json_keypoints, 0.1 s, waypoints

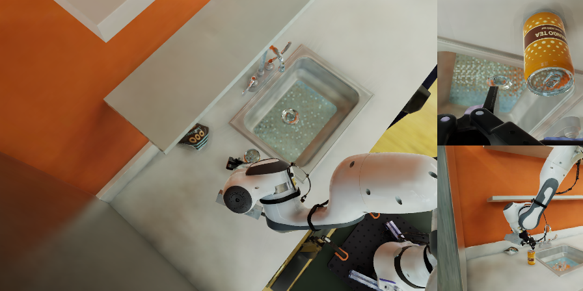R 558 78 149, 18 -47 -87, 94 34 1, 87. Camera 450 356 1224, 21 -23 -95, -75 -66 0
{"arm": {"points": [536.5, 133.9, 252.6, 507.5, 59.5, 148.4, 607.6, 95.8, 149.0]}}

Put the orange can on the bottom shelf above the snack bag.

{"arm": {"points": [540.0, 130.0, 242.7, 510.8, 55.7, 138.5, 610.9, 92.1, 138.9]}}
